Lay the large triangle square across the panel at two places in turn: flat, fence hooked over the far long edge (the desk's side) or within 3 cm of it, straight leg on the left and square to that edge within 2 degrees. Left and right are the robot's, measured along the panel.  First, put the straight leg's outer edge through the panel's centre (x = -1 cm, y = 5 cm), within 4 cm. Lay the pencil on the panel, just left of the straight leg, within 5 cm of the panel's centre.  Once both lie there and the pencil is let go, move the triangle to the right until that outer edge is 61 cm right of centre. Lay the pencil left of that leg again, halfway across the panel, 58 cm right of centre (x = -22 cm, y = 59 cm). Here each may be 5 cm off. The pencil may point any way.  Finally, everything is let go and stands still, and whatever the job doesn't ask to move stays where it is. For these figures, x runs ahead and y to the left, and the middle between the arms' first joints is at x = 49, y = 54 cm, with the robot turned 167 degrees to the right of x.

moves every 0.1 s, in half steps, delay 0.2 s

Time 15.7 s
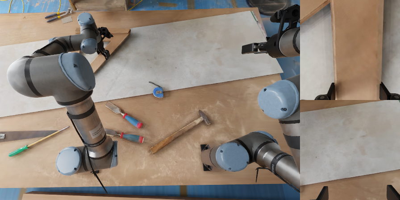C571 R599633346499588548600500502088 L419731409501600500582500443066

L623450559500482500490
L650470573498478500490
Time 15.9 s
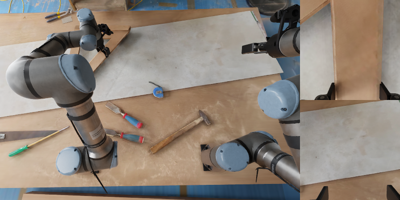C571 R599633346499588548600500502088 L422726411501600500583499444066

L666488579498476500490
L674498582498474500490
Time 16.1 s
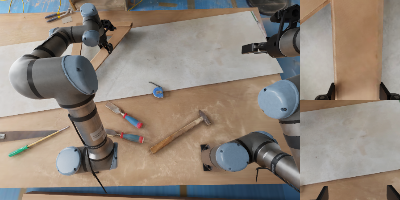C571 R599633346499588548600500502088 L430723415500600500585500448066

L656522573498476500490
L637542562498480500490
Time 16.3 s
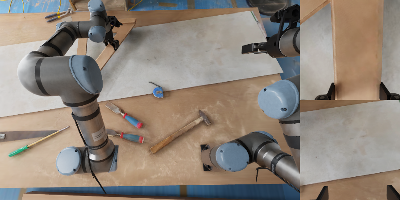C571 R599633346499588548600500502088 L440722420500600500588499452066

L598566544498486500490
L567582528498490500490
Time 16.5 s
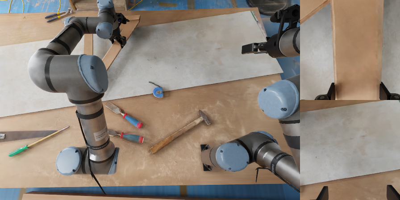C571 R599633346499588548600500502088 L449723425500600499590499457066

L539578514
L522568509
